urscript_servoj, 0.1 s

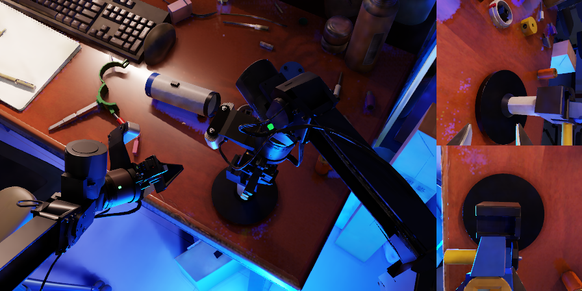R joints 34 120 122 -81 -6 -31, 361 -42 151, 9 21 -97, 91 -42 -1, 24. L joints -14 87 45 6 33 -41, 367 110 111, 51 -69 -51, -8 -63 77, 34. Camera 2 -4 879, 48 4 -88, 2 -100 -3
servoj([0.5998, 2.0943, 2.1377, -1.4066, -0.1001, -0.5423]) # right
rq_move(185) # right
servoj([-0.2509, 1.5153, 0.7905, 0.1049, 0.5733, -0.7129]) # left
rq_move(157) # left

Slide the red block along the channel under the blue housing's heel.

servoj([0.6004, 2.0943, 2.1377, -1.4066, -0.0988, -0.5423]) # right
rq_move(255) # right
servoj([-0.2299, 1.4765, 0.8122, -0.0066, 0.4253, -0.6281]) # left
rq_move(153) # left
